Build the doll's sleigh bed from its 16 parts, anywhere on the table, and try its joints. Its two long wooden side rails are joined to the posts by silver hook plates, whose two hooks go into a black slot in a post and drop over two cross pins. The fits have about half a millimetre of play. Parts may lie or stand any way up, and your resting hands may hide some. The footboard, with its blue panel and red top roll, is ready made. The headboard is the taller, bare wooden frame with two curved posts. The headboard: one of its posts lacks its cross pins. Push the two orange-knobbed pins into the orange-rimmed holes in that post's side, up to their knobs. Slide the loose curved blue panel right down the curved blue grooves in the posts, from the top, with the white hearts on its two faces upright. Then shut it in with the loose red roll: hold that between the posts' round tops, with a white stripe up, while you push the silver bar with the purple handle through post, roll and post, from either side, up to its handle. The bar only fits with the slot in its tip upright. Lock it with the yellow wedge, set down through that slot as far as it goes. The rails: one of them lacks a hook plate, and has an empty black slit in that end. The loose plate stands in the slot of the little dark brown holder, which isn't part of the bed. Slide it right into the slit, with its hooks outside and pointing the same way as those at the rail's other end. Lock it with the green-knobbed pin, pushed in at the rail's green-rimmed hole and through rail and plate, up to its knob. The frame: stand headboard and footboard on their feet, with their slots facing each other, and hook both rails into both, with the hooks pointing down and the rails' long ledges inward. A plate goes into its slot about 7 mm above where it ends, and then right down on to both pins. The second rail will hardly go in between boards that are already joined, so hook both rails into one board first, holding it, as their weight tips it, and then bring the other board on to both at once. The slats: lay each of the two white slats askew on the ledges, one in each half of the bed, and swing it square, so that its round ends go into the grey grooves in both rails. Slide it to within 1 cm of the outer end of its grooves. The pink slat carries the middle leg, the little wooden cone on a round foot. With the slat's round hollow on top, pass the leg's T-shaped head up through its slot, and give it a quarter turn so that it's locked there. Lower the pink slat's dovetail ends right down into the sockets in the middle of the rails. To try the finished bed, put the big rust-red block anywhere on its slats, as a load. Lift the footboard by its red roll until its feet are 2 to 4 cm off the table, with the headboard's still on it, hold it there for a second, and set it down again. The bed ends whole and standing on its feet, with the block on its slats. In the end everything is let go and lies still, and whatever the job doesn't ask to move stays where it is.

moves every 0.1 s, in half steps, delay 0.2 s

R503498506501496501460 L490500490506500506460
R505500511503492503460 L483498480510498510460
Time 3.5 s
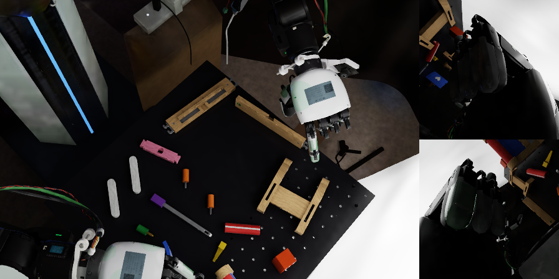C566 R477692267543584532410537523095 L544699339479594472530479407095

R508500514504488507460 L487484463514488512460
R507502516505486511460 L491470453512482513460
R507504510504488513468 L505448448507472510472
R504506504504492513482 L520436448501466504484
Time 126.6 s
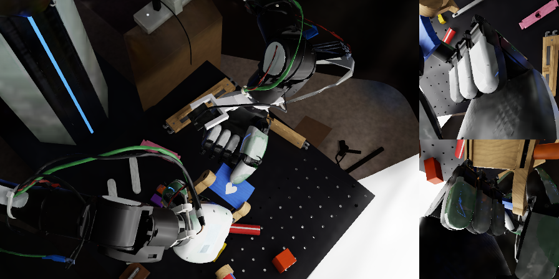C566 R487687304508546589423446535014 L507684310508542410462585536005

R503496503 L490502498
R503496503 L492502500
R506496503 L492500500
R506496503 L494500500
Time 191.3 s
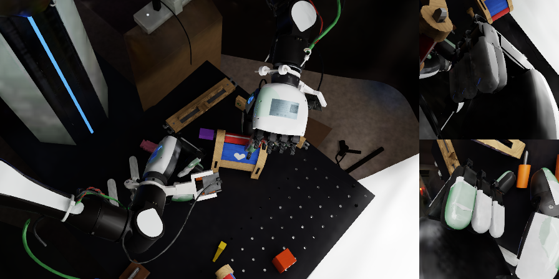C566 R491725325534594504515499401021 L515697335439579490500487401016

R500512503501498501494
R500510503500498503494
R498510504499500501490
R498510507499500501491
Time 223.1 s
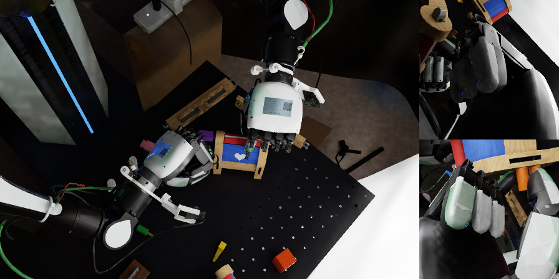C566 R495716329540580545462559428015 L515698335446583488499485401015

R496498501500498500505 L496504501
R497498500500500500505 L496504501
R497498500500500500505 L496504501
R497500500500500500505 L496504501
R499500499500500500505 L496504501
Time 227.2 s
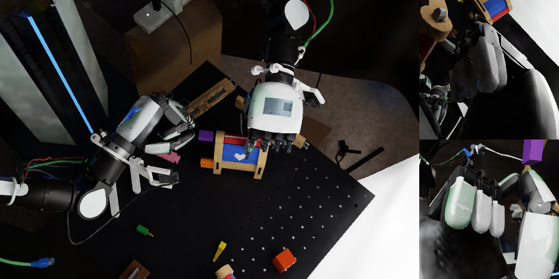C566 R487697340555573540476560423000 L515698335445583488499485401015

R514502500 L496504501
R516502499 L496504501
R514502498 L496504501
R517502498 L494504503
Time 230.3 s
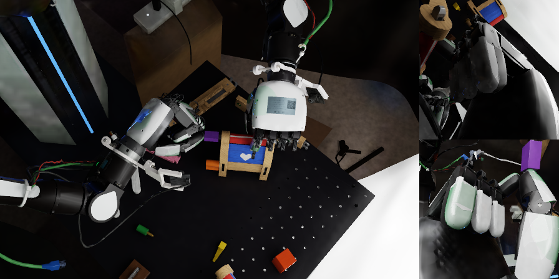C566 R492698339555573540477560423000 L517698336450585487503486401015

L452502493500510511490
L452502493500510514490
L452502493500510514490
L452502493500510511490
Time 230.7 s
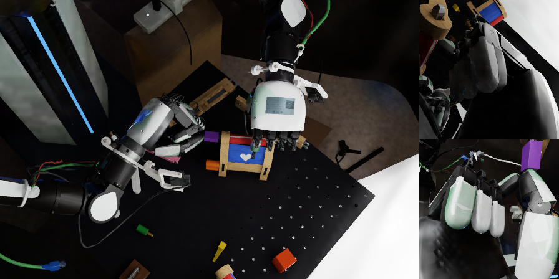C566 R492698339555573540477560423000 L517698336451586486503486401015

L451502495500510511490
L451502495500510511490
L451502495500510511490
L452502493498510513490
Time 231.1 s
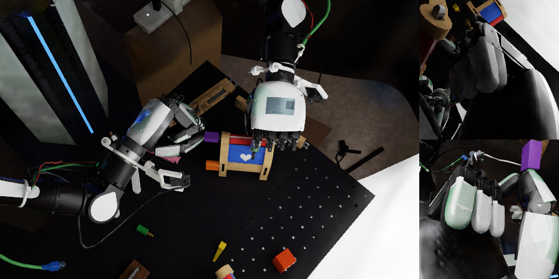C566 R492698339555573540477560423000 L517698335451586486503486401015

L451502495498510513490
L451502495500510514490
L452502496501510513490
L500500500500500500490
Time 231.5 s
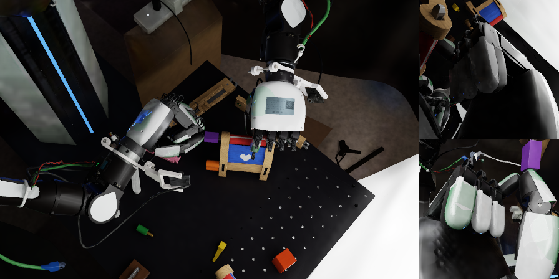C566 R492698339555573540477560423000 L517698335451586486503486401015

hold
L492500500
L487500498
L487500498
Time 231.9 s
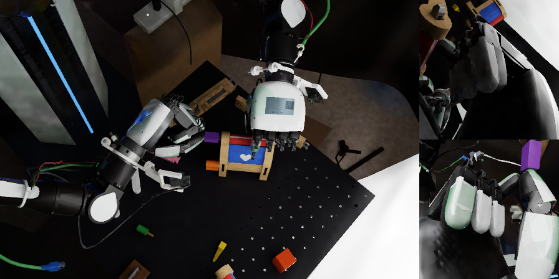C566 R492698339555573540476560423000 L517698335451586486503486401015

R496500498 L489500497
R492500497 L489500494
R490498496 L488500490
R489498494 L486500488
R489496503 L489500491
R491494508 L489500494
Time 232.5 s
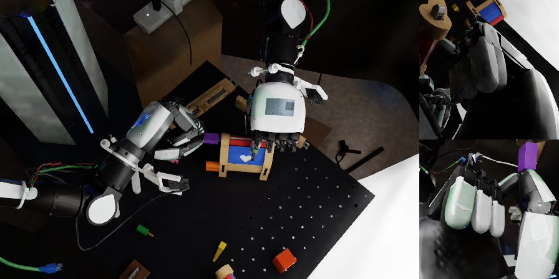C566 R491698337555574538475559423000 L517698335451586486503486401015

R493492513 L487500495
R494492514503494497500 L489500497
R494492514503494497500 L489502497
R494494514503496497500 L489500497
R494496511 L489500497
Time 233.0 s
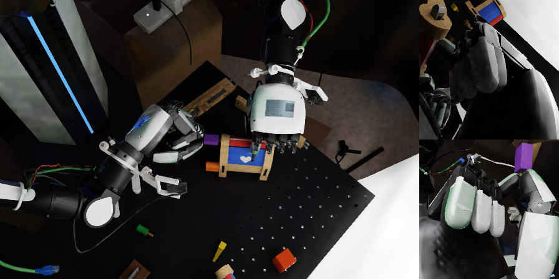C566 R491698335555574538474558423000 L517698334451586486503486401015

R496498510 L489502497
R497498506 L489500497
L489500497
L489502497
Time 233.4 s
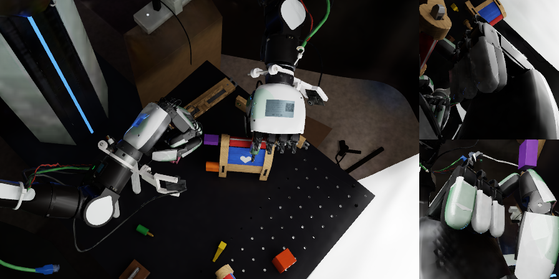C566 R491698336556573539475559423000 L517698334451586486503486401015

L489502497
L489500497
L489500497
L489502497501502504516
L489500497501502504516
L489500497500502503512
L482492492497500508506
L480486491494502508505
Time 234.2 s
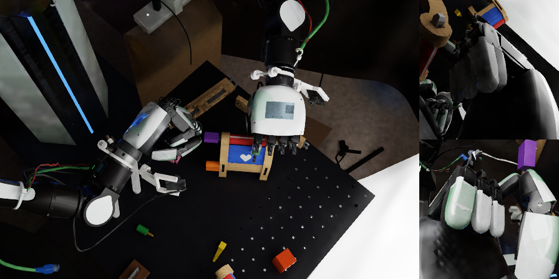C566 R490698337556573539476559423000 L518700335453588489503489401019

L486488494496502507500
L490490496
L496494496
L499496499
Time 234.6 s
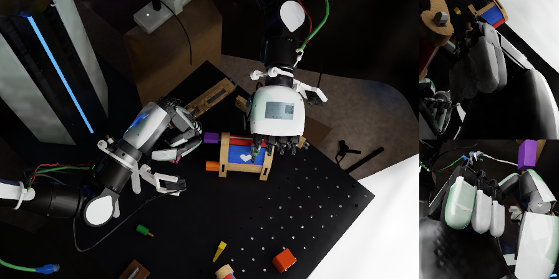C566 R490698337556573539476559423000 L517699335451586488504488401021

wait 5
L500496497
L500494497
L500492497
L500492497
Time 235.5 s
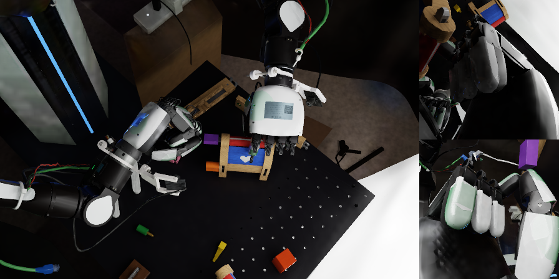C566 R490698337556573539476559423000 L517699334450586488503488401022

L500492497
L501492499
R504500502 L503496500
R507500502
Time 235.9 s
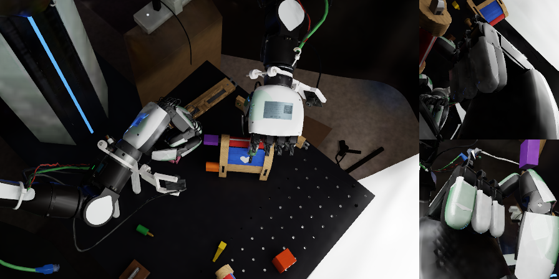C566 R490698337556573539476559423000 L516697334450586488503488401022

R510500502
R511500500
R513500499
R514502500
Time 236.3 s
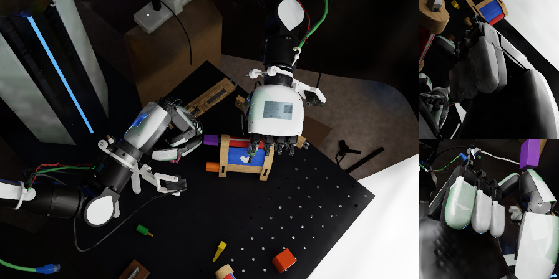C566 R491698337556573539476560423000 L516697333450586488503487401022

R511502500
R507502502
R503502500
hold
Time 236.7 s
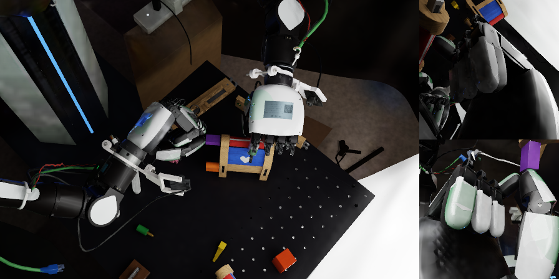C566 R492698337556573539476560423000 L516697334450586488503487401022

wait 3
R504500499
R506500497
R506500497
R507500499
R506500497
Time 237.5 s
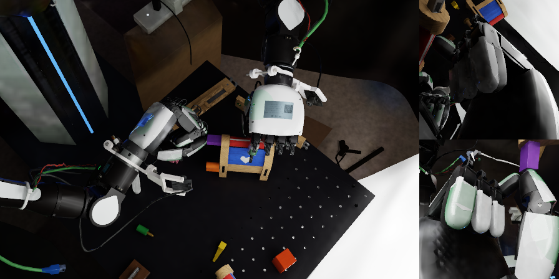C566 R493698337556573539476559423000 L516697334450586488503487401022

hold
R497500500
R493500501
R487500501
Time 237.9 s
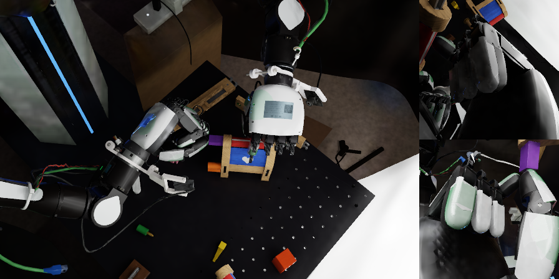C566 R494698336556573539476560423000 L516697334450586488503487401022

R484500501
R482500498
R483498500
R489498500
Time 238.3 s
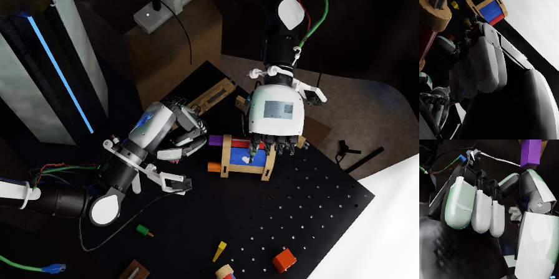C566 R492698337556573539476559423000 L516697334450586488503487401022

R494498500
hold
hold
hold
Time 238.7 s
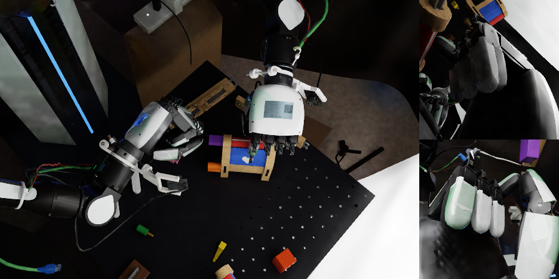C566 R491698337556573539476559423000 L516697334450586488503487401022

R486502491497502506527 L500486500
R476504484496504510527 L501470501
R477502473490510518523 L510458499
R481500466487516524514 L518454499
R487496460485522525509 L520462500496508493500
R487494457484524526507 L518470502497514489500
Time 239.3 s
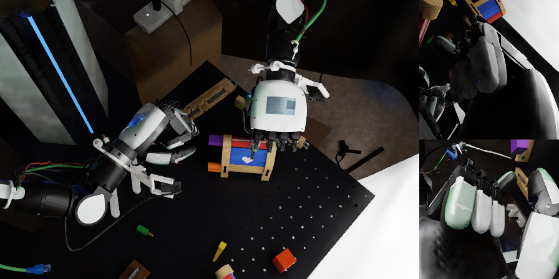C566 R487699335549580534467554422016 L517692334450586489503489401022

R490496457485526528506 L521478508499522484500
R494494456485528525505 L525484509500530480500
R500496456487532524505 L528488512502532479500
R504496458488532522505 L525488512503532480500
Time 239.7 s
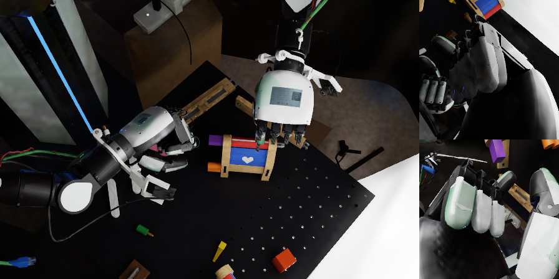C566 R485700328537591520446539425020 L521688336457590494491489401022

R509498463492532521505 L524490513505532482500
R515498466492534518505 L522490512505534482500
R519502465494534517505 L524492513506534480500
R522502468494534517505 L524494513506532480500
